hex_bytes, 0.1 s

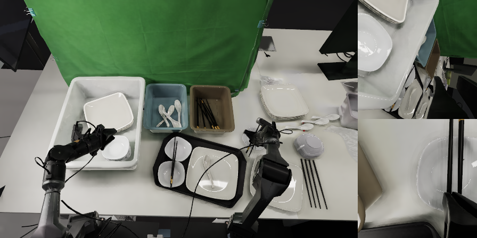R 403 984 517, 3 93 36, 84 17 -51, 6. L -245 759 420, 52 51 68, 37 -86 36, 29. Camera 1039, 2 84 55, 100 -3 0

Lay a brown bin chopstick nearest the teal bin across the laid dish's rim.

7F7805817800800800FBB800800800800800800B40
